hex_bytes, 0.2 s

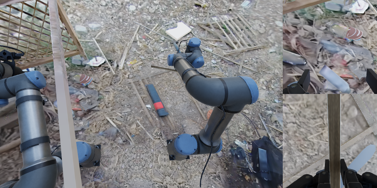R 339 970 736, 0 100 0, 23 0 97, 18. L -608 663 469, -4 88 48, 100 1 5, 87. Camera 1092, 0 88 48, 100 1 0

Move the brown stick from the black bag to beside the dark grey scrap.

C4C66C7BF801800582FFF80080080080080080001A
